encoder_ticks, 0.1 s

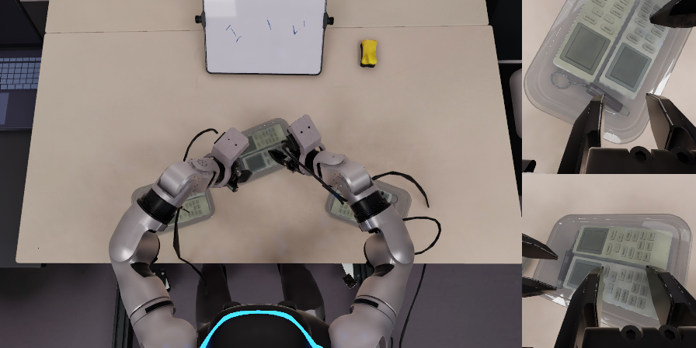R joints -61 -39 39 20 69 49 11, 380 -42 53, 48 63 -61, 59 -75 -31, 36. L joints -70 43 -49 13 -75 66 -5, 336 40 49, 26 -46 -85, -67 -72 18, 37. Camera 153 -13 846, 21 1 -98, -2 -100 -2
1352,1605,2494,2275,2838,2604,2179,36,1247,2535,1494,2197,1192,2803,1992,37

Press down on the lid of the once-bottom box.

1359,1601,2497,2281,2836,2609,2175,37,1251,2536,1494,2198,1189,2812,2005,36
